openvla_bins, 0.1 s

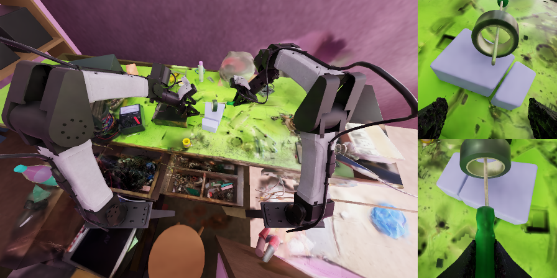R 125 -170 596, -61 45 65, -9 -86 51, 17. L -63 -145 590, 79 17 60, 27 78 -57, 78. Camera 544, 3 -50 -86

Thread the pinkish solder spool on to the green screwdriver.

128 128 128 128 128 128 0 125 136 127 125 115 131 213
